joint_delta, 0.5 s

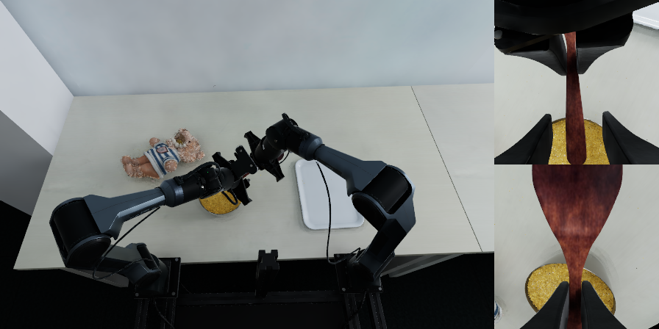R joints 45 100 -78 9 57 94, 281 -10 175, 10 23 -97, -81 -55 -21, 8. L joints -55 80 -48 25 27 -11, 245 36 182, 49 -39 -78, -81 -53 -24, 40. Camera -143 22 931, 49 0 -87, -2 -100 -1

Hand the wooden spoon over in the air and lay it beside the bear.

R500500500500500500492 L511502510495481502460
